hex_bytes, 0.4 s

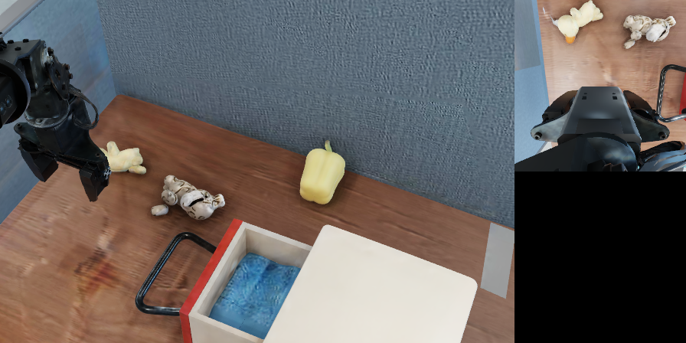R -186 525 450, 3 100 6, 90 0 -43, 56. Camera 633, 0 75 66, 100 0 0

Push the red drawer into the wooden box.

78B90397E7EA7A37F0FFF
